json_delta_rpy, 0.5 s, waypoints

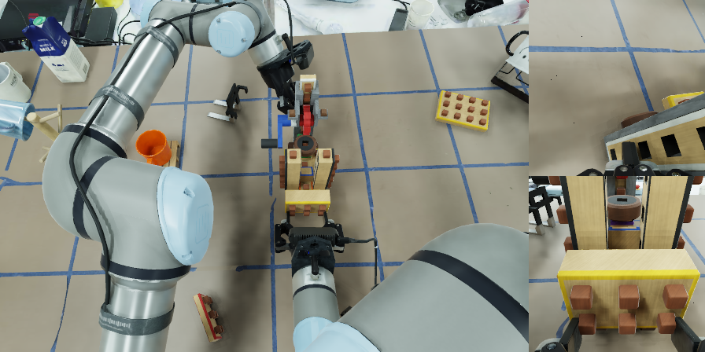R 414 -81 70, 87 -3 -50, -3 -100 0, 77. L 659 -85 82, -50 -42 -76, -87 27 42, 0. Camera 177 -20 802, 42 4 -91, -2 -100 -5

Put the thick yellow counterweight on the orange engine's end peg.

{"right": {"position": {"x": 3.2, "y": -0.3, "z": 0.9}, "rotation": {"roll": 0.0, "pitch": 0.2, "yaw": 0.0}, "grip": 0.42}, "left": {"position": {"x": 0.1, "y": -0.3, "z": 0.0}}}
